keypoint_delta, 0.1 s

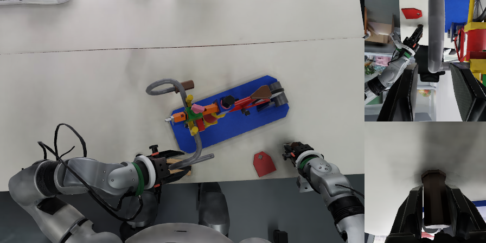R 288 844 58, -11 88 47, -97 1 -24, 21. L -8 657 9, 74 64 21, -30 3 95, 30. Camera 862, -1 99 15, 100 1 0

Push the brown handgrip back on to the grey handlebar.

R500500500480500495521500505 L506505501502498496499498504
